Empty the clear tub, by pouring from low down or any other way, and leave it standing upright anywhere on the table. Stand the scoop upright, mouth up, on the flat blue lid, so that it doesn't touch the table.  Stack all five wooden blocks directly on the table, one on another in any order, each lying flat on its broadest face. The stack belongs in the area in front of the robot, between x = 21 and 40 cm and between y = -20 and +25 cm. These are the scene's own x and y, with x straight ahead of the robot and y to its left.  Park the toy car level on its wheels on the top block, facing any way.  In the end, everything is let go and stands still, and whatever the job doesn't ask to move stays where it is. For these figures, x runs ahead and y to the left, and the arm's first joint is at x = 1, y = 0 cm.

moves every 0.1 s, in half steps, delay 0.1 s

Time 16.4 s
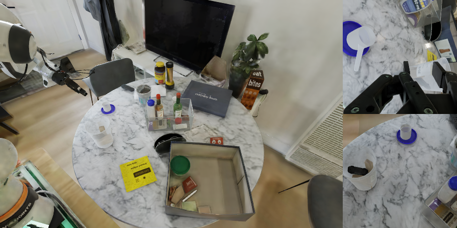C545 R384640426579550466520426436039e375542362

R549454329567584464500
R552472317569586458500
R555486314572588455500
R558494319570584454500
R557498325568582456500
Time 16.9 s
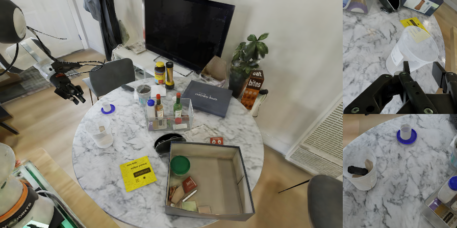C545 R391637398567552446462462416039e383525352

R548504349558570461500
R541508370550558468500
R529512404537542477495
R518516430527528484495
R509514457515516491500
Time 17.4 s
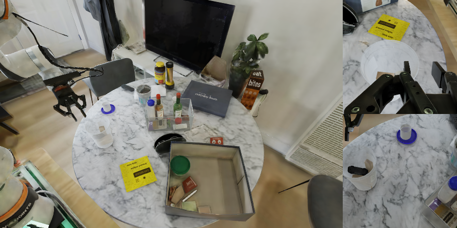C545 R398640377556556440429496430033e387514342

R505512474507510496500
R502506486505506497500
R502502492
R501500496
R501498496
